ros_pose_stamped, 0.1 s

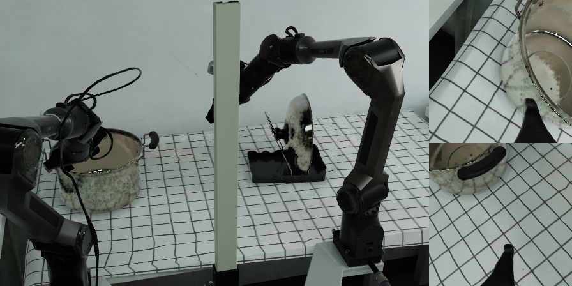R 323 -73 218, 35 52 -78, 76 -65 -9, 69. L 247 273 174, 65 12 -75, 43 -87 23, 39. Camera -843 211 793, 85 -20 -48, -23 -97 0
right_pose: {position: {x: 0.3230, y: -0.0733, z: 0.2183}, orientation: {x: -0.863, y: -0.380, z: -0.280, w: 0.178}}
right_gripper: {position: 0.0694}
left_pose: {position: {x: 0.2468, y: 0.2727, z: 0.1736}, orientation: {x: 0.901, y: 0.252, z: 0.351, w: 0.031}}
left_gripper: {position: 0.0390}

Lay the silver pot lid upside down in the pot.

right_pose: {position: {x: 0.3198, y: -0.1086, z: 0.2194}, orientation: {x: -0.893, y: -0.318, z: -0.278, w: 0.154}}
right_gripper: {position: 0.0620}
left_pose: {position: {x: 0.2421, y: 0.2684, z: 0.1811}, orientation: {x: 0.905, y: 0.193, z: 0.375, w: 0.049}}
left_gripper: {position: 0.0404}
